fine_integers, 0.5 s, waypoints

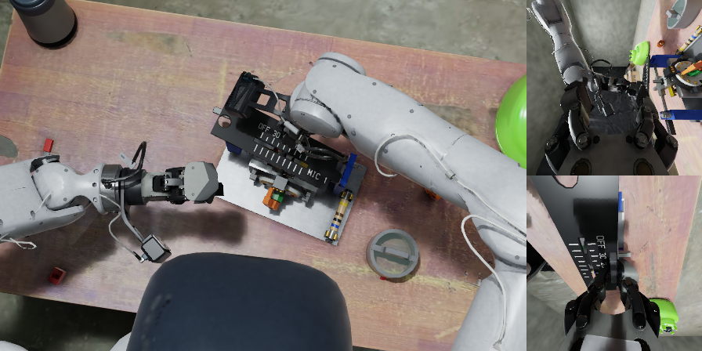R 442 -25 193, 1 18 -98, 96 -29 -5, 11. L 311 78 283, 16 -99 2, -1 -2 -100, 78. Camera 181 -15 1303, 15 2 -99, 15 -99 0
44153,-2547,19278,-24059,-17807,-1757,1064,31085,7777,28276,-1834,21185,-21632,7800

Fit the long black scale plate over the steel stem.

44968,-2421,18222,-24192,-18900,-2043,0,31081,7774,28277,-1854,21183,-21619,7698
